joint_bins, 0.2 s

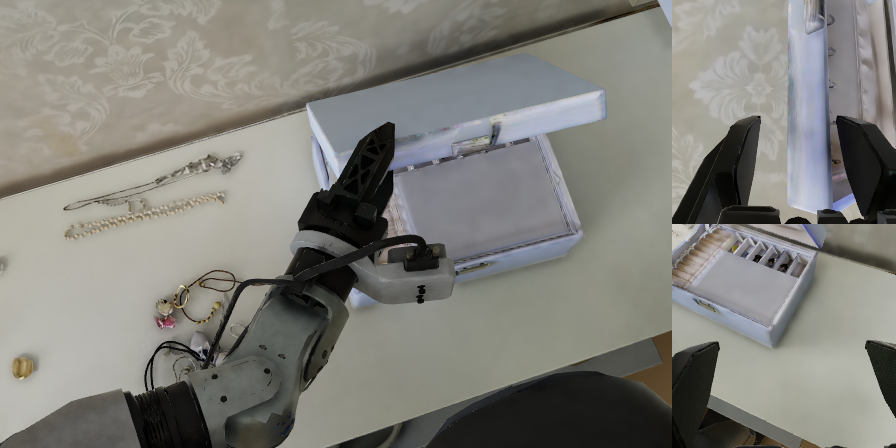R joints 10 -36 -68 -49 17 73 83, 173 -271 203, 74 36 -57, 40 -91 -5, 82. L joints -81 54 -88 -32 1 39 17, 329 -34 201, 72 -69 -13, -15 2 -99, 44. Camera 108 81 769, 30 -10 -95, -32 -95 0

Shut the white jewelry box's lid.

128 128 128 128 128 128 128 255 134 136 127 125 116 110 120 148
